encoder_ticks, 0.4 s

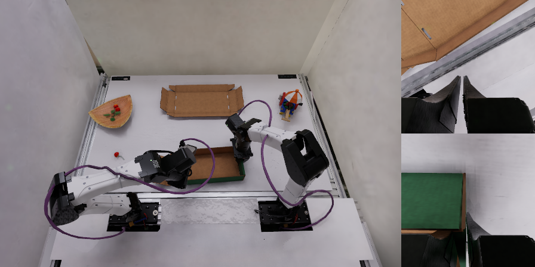R joints 32 99 60 -47 0 28, 223 -145 3, 5 3 -100, 9 -100 -3, 8. L joints -66 63 50 -52 -6 -42, 92 93 101, 27 -33 -90, -41 -89 20, 7. Camera -181 18 937, 51 1 -86, 0 -100 -1
2410,3179,2734,1511,2045,2362,8,1297,2767,2618,1458,1978,1575,7

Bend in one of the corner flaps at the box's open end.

2410,3180,2735,1493,2060,2368,0,1316,2650,2485,1431,1870,1260,0
